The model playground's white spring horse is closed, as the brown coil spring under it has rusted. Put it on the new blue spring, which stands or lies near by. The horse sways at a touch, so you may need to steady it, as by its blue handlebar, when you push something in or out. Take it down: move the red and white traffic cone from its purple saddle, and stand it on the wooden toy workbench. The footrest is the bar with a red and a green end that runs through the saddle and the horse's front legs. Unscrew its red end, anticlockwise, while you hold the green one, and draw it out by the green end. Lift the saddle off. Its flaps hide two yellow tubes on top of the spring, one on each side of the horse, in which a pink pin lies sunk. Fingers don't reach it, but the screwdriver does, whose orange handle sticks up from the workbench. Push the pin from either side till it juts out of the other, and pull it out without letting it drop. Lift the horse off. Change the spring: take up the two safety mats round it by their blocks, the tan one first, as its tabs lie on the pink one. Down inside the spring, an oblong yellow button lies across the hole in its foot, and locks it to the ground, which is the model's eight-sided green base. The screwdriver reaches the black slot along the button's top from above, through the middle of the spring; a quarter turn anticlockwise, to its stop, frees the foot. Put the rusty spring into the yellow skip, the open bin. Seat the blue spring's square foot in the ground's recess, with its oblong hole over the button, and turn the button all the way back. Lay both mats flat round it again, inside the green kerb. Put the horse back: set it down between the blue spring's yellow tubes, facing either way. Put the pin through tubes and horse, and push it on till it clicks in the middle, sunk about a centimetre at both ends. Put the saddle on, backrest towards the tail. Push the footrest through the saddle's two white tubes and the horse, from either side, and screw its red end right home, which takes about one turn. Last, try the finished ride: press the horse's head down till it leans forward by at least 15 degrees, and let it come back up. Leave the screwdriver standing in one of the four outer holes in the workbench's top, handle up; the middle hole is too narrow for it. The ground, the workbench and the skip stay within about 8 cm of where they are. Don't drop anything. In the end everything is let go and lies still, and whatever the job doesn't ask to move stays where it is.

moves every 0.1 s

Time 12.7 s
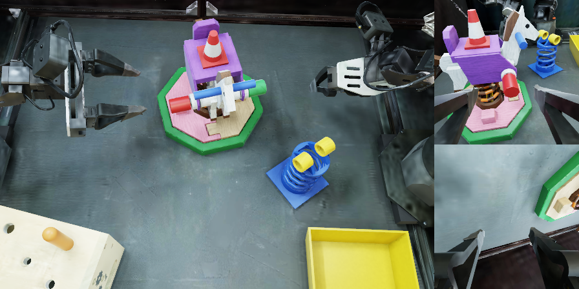C564 R560653358451579538413460472060 L475626333596525514487494599059

L506486505500499501500
L513472509500497502500
L522458515499496504495
L526454517498495507495
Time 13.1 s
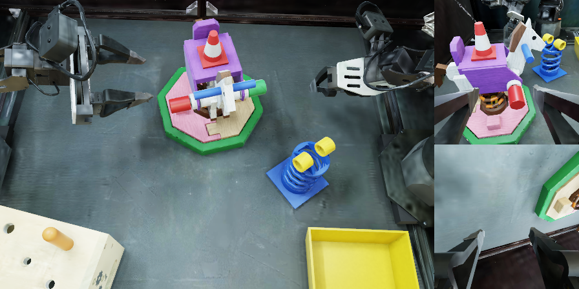C564 R560653358451579538413460472060 L479619336594531517484494599056

L527457519496495511494
L528460519494495513500
L528465519493495515494
L527469522493495516500
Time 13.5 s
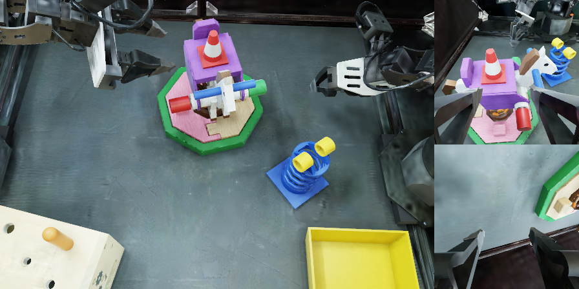C564 R560653358451579538413460472060 L488608341585549519480497598049

L524475521493496516500
L521478518494497513500
L517483515495498511500
L515486512496498509500
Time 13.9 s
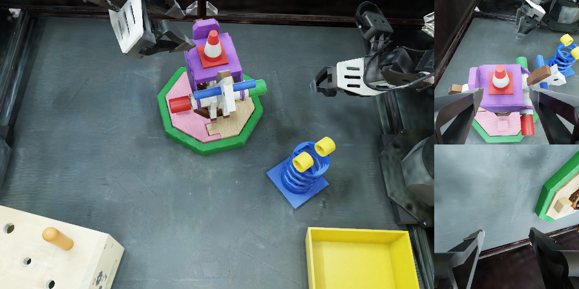C564 R560653358451579538413460472060 L495604346574565517477500597048

L513488511496499507500
L511489510497499506500
L509490510497499505500
L507490508
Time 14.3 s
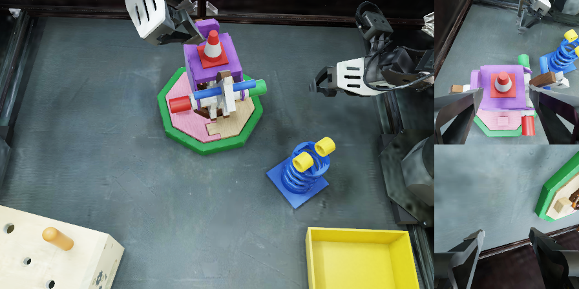C564 R560653358451579538413460472060 L498604348568572515476503597048

L507491507499499502500
L507491508499499503500
L508492508498499504500
L506491507
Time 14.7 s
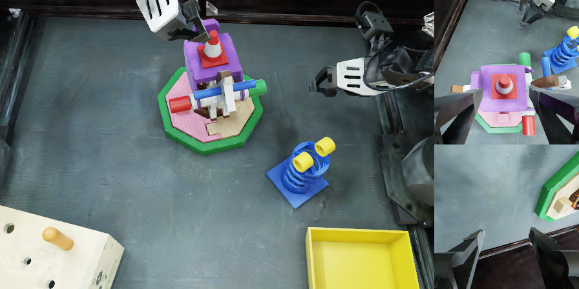C564 R560653358451579538413460472060 L500605349562577513475504597048

L504490506
L503490504
L502489504
L502489504
L502489504
L501489504
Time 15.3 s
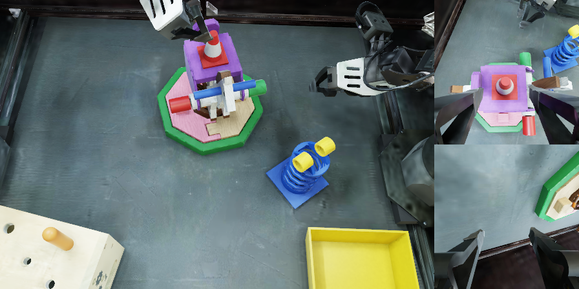C564 R560653358451579538413460472060 L501605350561578513475504597048

L501489504
L501491503
L501492502
L501493502
L501492502
L501492502
L501492502
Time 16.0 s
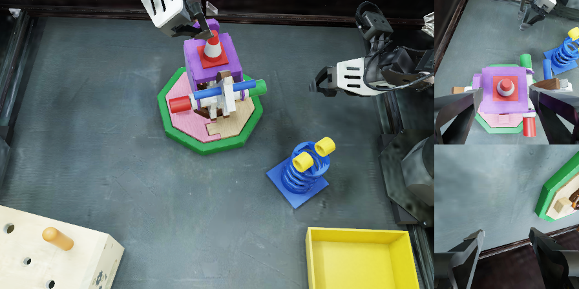C564 R560653358451579538413460472060 L501604350562577513475504597048

L500493502
L500495502
L500496500
L500496500
L500496500
L500496500
L499497500
L500497500
L500496500
L500496500
L499497500
L500497500
L499509495500501500500
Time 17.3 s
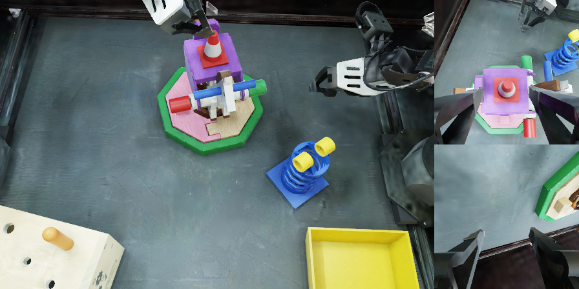C564 R560653358451579538413460472060 L501603351563577513475504597048

L498521490500502500500
L499529491
L501529492
L504526493
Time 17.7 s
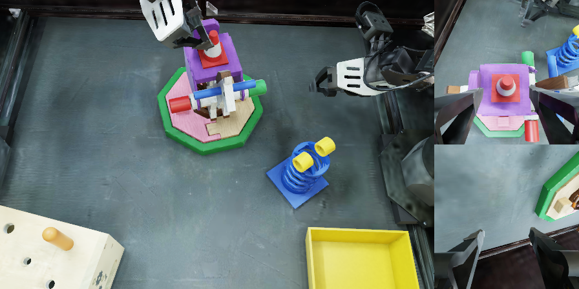C564 R560653358451579538413460472060 L501610351563576513474504597048

L506526495
L505520495
L504519495500502502500
L503518495500502502500
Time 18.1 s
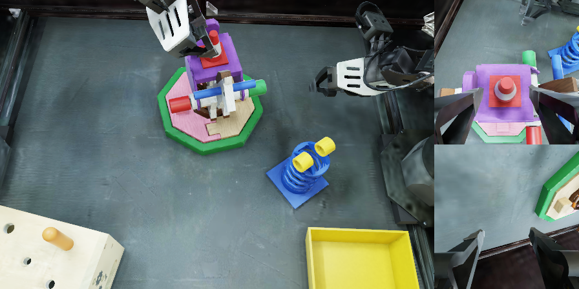C564 R560653358451579538413460472060 L503615351563576513475504597048

L503518495500502502500
L503516494
L502512494
L500510493
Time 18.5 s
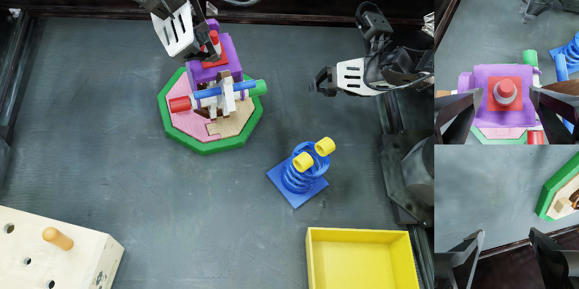C564 R560653358451579538413460472060 L504618351563576513475504597048

L501504496500501501500
L502499500501501500500
L502498499
L502498499
L501500498
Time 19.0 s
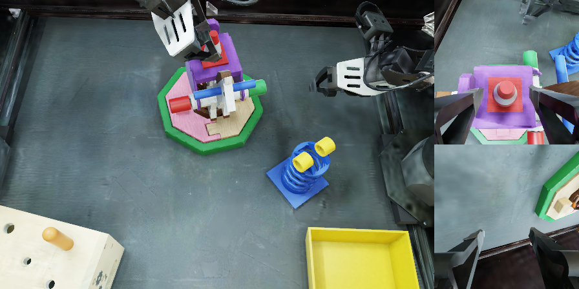C564 R560653357451579538413460472060 L505618351563576514475504597048

L501501498
L501501498
L501501498
L501501498
L501501498
L501501498
L501501498
L501501498
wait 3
L500499498500500500460
L500500498500500500460
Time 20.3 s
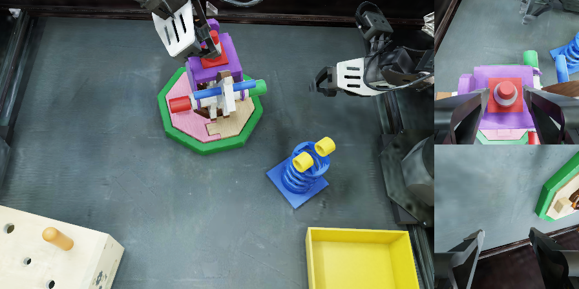C564 R560653357451579538413460472060 L505618351563576514475503597029

L500500499500500500466
L500500499499500500477
L500500499499500500477
L500499500500500500477
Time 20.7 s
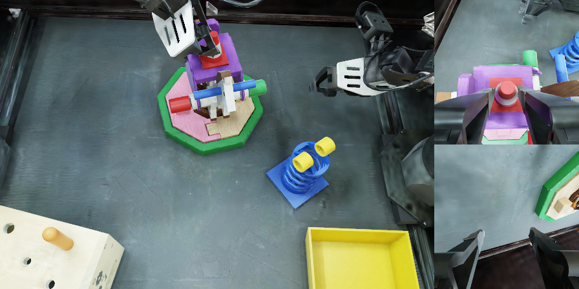C564 R560653357451579538413460472060 L505618351563576513476503597023

L500485500
L500470500500500499490
L496463499
L491461498500501499490
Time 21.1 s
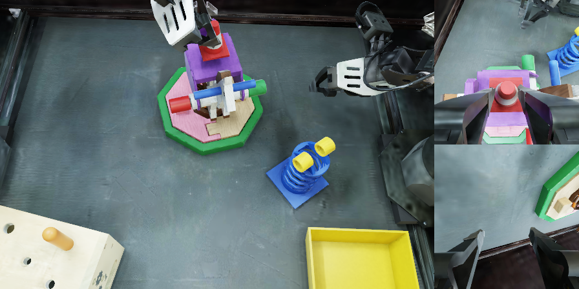C564 R560653357451579538413460472060 L504611351563577513476503597023

L477469495500504499490
L466476493499507499490
L462485494498507499490
L459494494498506500490
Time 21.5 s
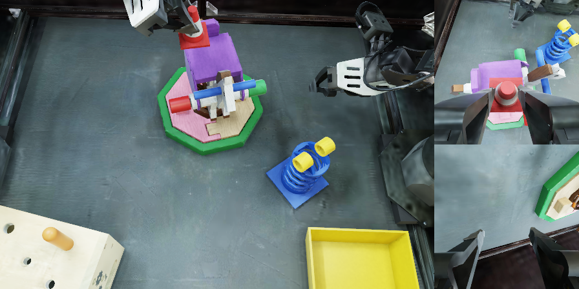C564 R560653357451579538413460472060 L496603348564576508485502599023

L458500490498507501490
L457502487498508502490
L469503491498505501490
L470504489497505501490
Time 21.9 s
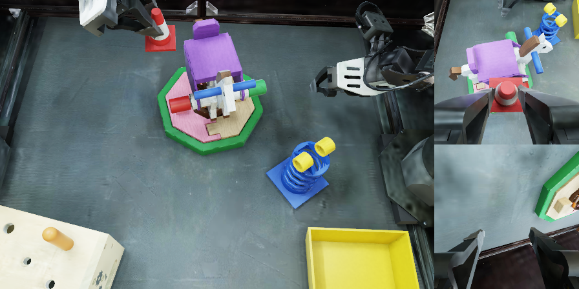C564 R560653357451579538413460472060 L484601345565576502495502600023

L466506485497507501490
L461506482497509502490
L472506488498505502490
L473508485497506502490
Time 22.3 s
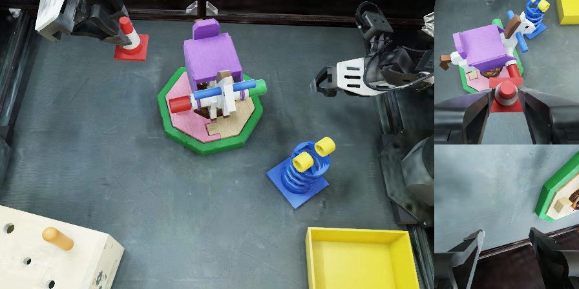C564 R560653357451579538413460472060 L473601340564577495505503600023

L470510480497508502490
L464510476497509502490
L475509484497505502490
L476511482497506502490
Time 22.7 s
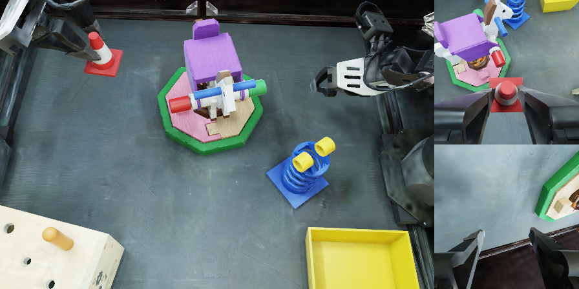C564 R560653357451579538413460472060 L462602332562577488516503599023

L473513479497508502490
L468513473497510502490
L478511482497506502490
L478512480496506503490
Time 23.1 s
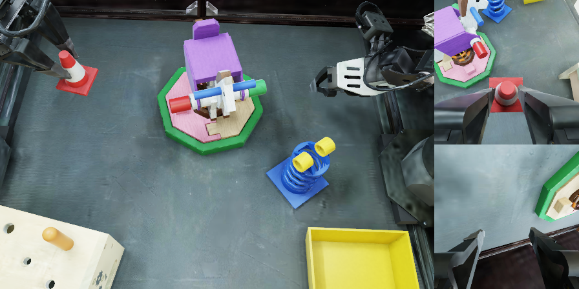C564 R560653357451579538413460472060 L454603325561577482526502596023

L475513476496508503490
L470515471496510503490
L479513479497506503490
L480514479497506503490
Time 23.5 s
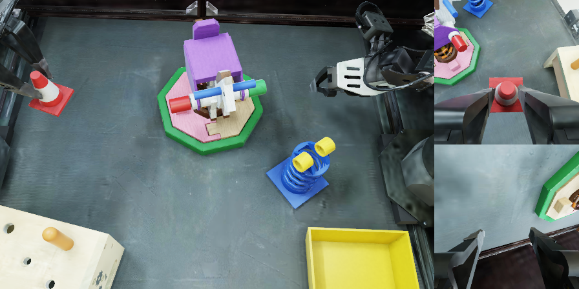C564 R560653357451579538413460472060 L445605318558577475536503593023

L478514473497508503490
L473515467496511503490
L481514475496508503490
L482514475496508504490
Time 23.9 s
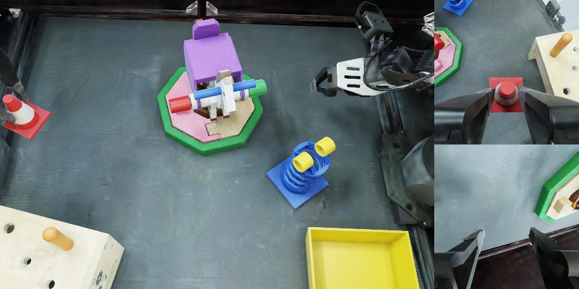C564 R560653357451579538413460472060 L437607309555578469545504589023

L480516470496509504490
L476517464497511504490
L483515475497507504490
L484515474497507504490
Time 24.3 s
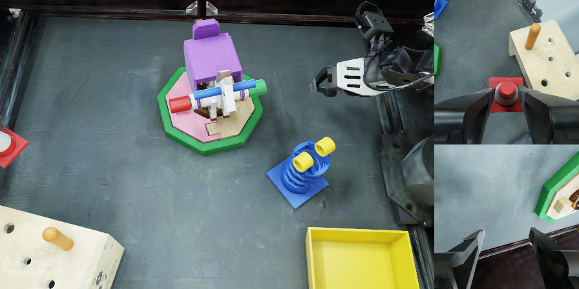C564 R560653357451579538413460472060 L430609300551577462555504583023

L483517471497507504490
L485516471497508504490
L486517472498509504490
L487518472498507504490
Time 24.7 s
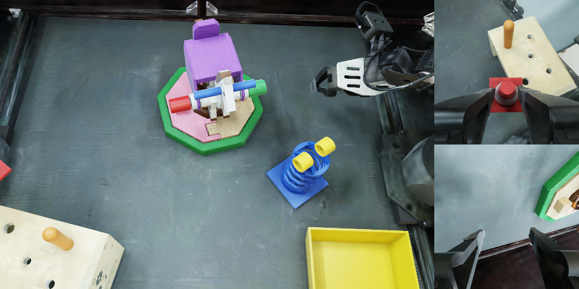C564 R560653357451579538413460472060 L425612291547577457562506578023

L487518469498508504490
L488519469499508504490
L490519470500508504490
L490519470500508503490
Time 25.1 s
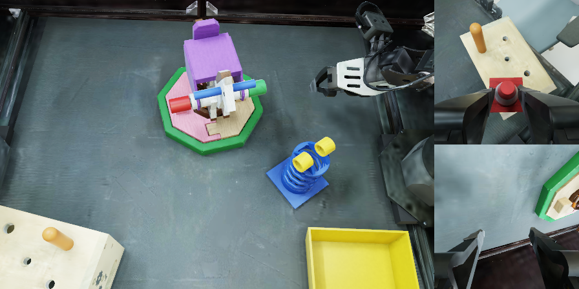C564 R560653357451579538413460472060 L421615280542576450570509571023

L494517480501505503490
L496518483501504504490
L497518485501502504490
L496519483501503505490
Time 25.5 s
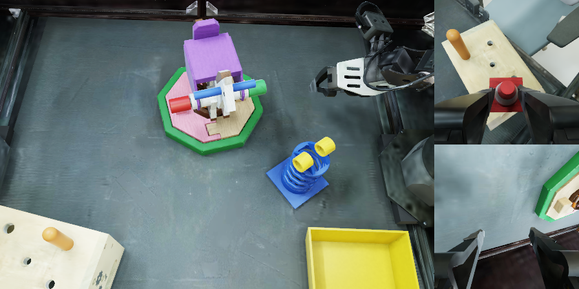C564 R560653357451579538413460472060 L419617274539575447573509567023

L496517486502503504490
L497516489502502504490
L498516491502502504490
L498516492503502504490
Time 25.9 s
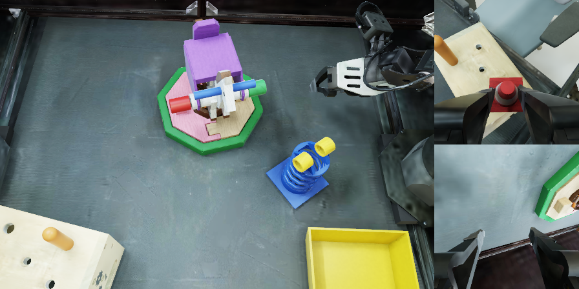C564 R560653357451579538413460472060 L418618269537575445576510564023

L498516493503501504490
L498515492502501504490
L498515492502501504490
L498514495502501504490
